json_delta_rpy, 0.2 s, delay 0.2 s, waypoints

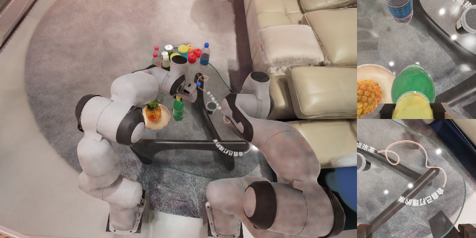R 362 -298 309, 0 0 -100, -64 -77 0, 78. L 516 7 228, -1 1 -100, -43 -90 -1, 30. Camera -181 -21 1175, 51 2 -86, 4 -100 0

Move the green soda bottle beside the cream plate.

{"right": {"position": {"x": -0.2, "y": 0.1, "z": -0.5}, "rotation": {"roll": 0.0, "pitch": 0.2, "yaw": 0.2}}, "left": {"position": {"x": -0.6, "y": -4.9, "z": -5.0}, "rotation": {"roll": -0.7, "pitch": -0.6, "yaw": 0.9}, "grip": 0.26}}
